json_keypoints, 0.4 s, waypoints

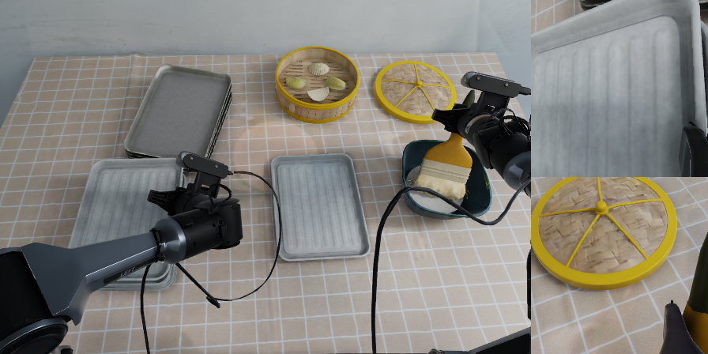R 468 -422 153, 74 -26 -62, -33 -94 0, 29. L 310 160 103, 52 48 -71, -2 -82 -57, 6. Camera -3 -2 727, 50 -1 -86, -2 -100 0
{"right": {"points": [379.3, -391.1, 227.9, 476.3, -399.0, 153.5, 459.9, -445.4, 153.4]}, "left": {"points": [248.3, 103.0, 188.4, 309.9, 149.6, 95.7, 310.4, 170.8, 110.2]}}

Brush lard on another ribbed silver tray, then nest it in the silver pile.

{"right": {"points": [379.1, -391.5, 225.1, 470.5, -412.6, 149.6, 463.9, -431.5, 149.6]}, "left": {"points": [249.9, 106.5, 181.3, 310.3, 159.3, 91.5, 310.7, 175.4, 103.5]}}
